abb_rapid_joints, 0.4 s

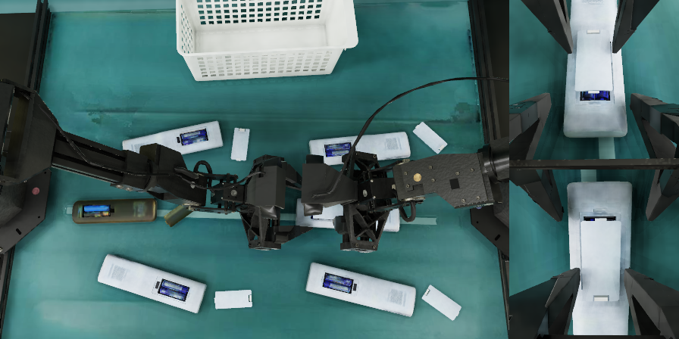R joints 5 0 44 -3 29 10, -23 -134 38, 0 29 -96, 100 -6 -2, 27. L joints -2 29 26 0 -27 0, -20 -81 30, -3 -87 -49, -100 4 0, 56. Camera -164 3 809, 26 0 -96, 1 -100 0
T_ROB_R: MoveAbsJ [5.4,-0.2,43.7,-2.7,29.4,10.3], vmax, fine, tool0;
T_ROB_R: g_MoveTo 26.9;
T_ROB_L: MoveAbsJ [-1.8,29.2,26.2,0.2,-26.5,0.1], vmax, fine, tool0;
T_ROB_L: g_MoveTo 56.4;

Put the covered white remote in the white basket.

T_ROB_R: g_MoveTo 20.5;
T_ROB_L: MoveAbsJ [-1.9,31.4,26.0,0.2,-28.3,0.4], vmax, fine, tool0;
